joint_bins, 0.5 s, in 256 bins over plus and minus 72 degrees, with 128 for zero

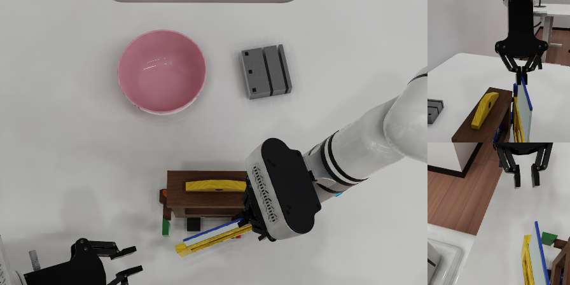R joints 53 86 -126 -83 -86 -75 119, 271 -37 191, -17 46 -87, 94 35 0, 3. L joints 13 -77 123 99 -125 -44 103, 213 119 185, 30 -81 -50, -94 -35 0, 19. Camera 165 5 950, 27 0 -96, 0 -100 0

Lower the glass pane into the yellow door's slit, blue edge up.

126 131 126 131 126 130 124 0 128 128 128 128 128 128 128 79
